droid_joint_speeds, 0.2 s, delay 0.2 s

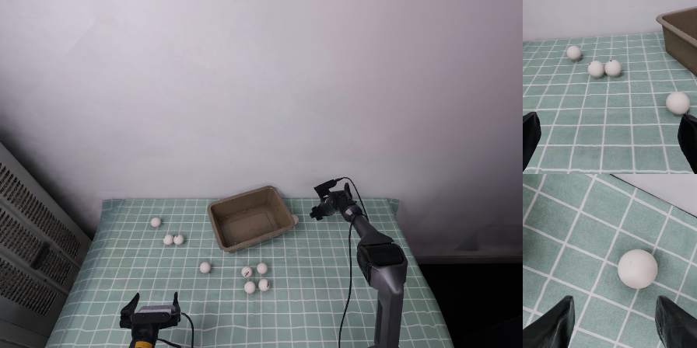R joints 6 125 -98 -2 43 -18, 527 -253 80, 40 1 -92, 39 -91 16, 55. L joints 3 -1 1 1 24 2, 175 308 155, 94 7 -34, 3 -99 -10, 100. Camera -79 31 950, 68 -3 -73, -2 -100 2

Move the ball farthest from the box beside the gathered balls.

[0.02, -0.03, 0.06, -0.01, -0.03, 0.01, 0.44, 0.00, 0.00, 0.00, 0.00, 0.00, 0.00, 0.00]
